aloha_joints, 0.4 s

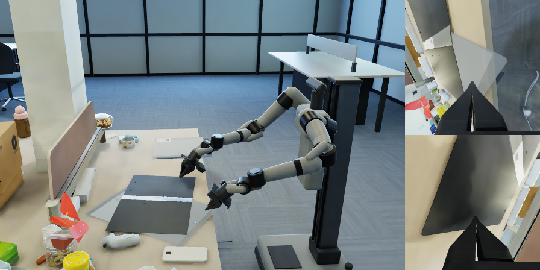R joints -39 -1 -38 -72 -60 14 -54, 701 85 24, 60 29 -75, 67 32 67, 0. L joints -28 74 -27 -92 -17 -14 -34, 597 399 28, 65 -18 -74, -72 19 -67, 0. Torso joints 449. Base. Camera 698 1728 834, -6 -94 -34, -100 6 0
[-0.492, 1.289, -0.465, -1.608, -0.305, -0.251, -0.587, 0.00, -0.688, -0.024, -0.660, -1.256, -1.042, 0.252, -0.938, 0.00, 0.449, 0.000, 0.000, 0.000]

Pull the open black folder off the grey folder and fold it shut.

[-0.479, 1.265, -0.464, -1.582, -0.336, -0.264, -0.585, 0.00, -0.683, -0.027, -0.660, -1.234, -1.048, 0.236, -0.912, 0.00, 0.449, 0.000, 0.000, 0.000]
